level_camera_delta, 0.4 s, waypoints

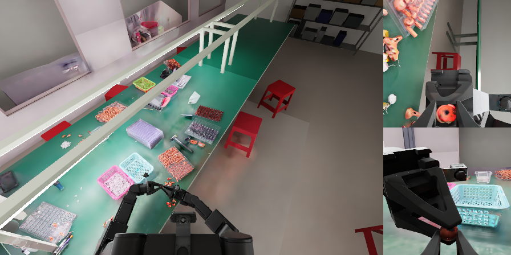R -171 1125 462, -91 -19 36, 36 4 93, 14. L -189 1117 468, 93 26 27, 29 -96 -6, 17. Camera 1215, 1 75 66, 100 -1 0

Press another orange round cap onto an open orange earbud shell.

R500499501500500500495 L500500500500500500511
